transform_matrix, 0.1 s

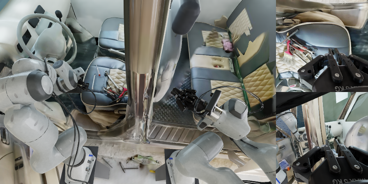R 257 -202 550, 57 82 2, 82 -56 -12, 18. L 480 371 149, 9 -18 -98, 9 98 -18, 13. Camera -132 -24 1215, 49 0 -87, 3 -100 2
right matrix: 0.091 0.816 0.571 0.257 -0.088 -0.565 0.821 -0.202 0.992 -0.125 0.021 0.550; gripper: 0.018
left matrix: -0.991 0.095 0.095 0.480 0.076 0.980 -0.185 0.371 -0.110 -0.176 -0.978 0.149; gripper: 0.013

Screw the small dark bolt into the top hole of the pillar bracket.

right matrix: 0.092 0.820 0.564 0.253 -0.087 -0.558 0.825 -0.198 0.992 -0.125 0.020 0.553
left matrix: -0.986 0.131 0.106 0.468 0.104 0.969 -0.224 0.363 -0.132 -0.210 -0.969 0.168; gripper: 0.000
